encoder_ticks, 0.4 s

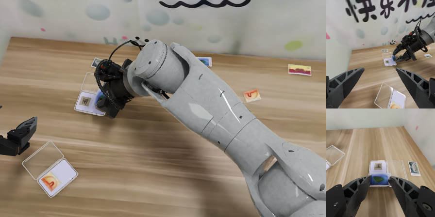R joints -38 -83 26 -63 16 36 43, 476 160 42, 11 63 -76, 99 -16 0, 45. L joints 134 -51 -128 -139 -47 49 -10, 353 298 180, 77 -22 -60, -27 -96 1, 79. Camera 102 -21 801, 42 4 -91, 8 -100 0
1611,1099,2346,1332,2230,2461,2535,45,3576,1463,593,465,1512,2607,1934,79

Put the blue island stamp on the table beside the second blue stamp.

1564,1124,2402,1276,2248,2541,2442,41,3576,1463,593,465,1512,2607,1934,79
